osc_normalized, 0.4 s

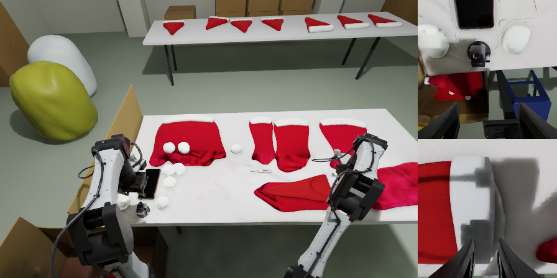R 376 -544 65, 0 -5 -100, 5 -100 5, 26. L 284 298 177, -1 0 -100, -7 -100 0, 60. Camera -105 8 852, 69 2 -72, -1 -100 -3

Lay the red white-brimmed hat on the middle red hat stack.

[-0.013, 0.010, 0.133, 0.004, 0.005, -0.012, 0.40, 0.000, 0.000, 0.000, 0.000, 0.000, 0.000, -0.21]
